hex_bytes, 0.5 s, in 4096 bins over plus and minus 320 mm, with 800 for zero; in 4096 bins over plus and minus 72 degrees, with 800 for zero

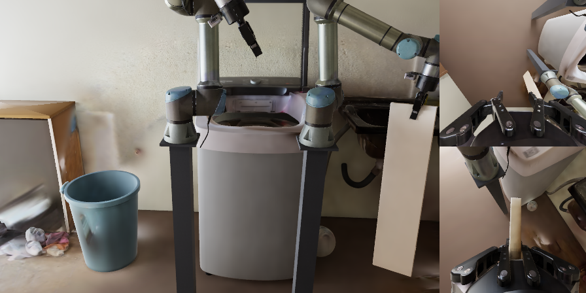R 804 445 1501, -15 99 8, 57 2 82, 21. L 120 153 1218, 52 86 -4, 8 0 100, 66. Camera 600, 0 36 93, 100 0 0

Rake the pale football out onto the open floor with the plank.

A11B319647C37D48B4FF88008008008008008003FB
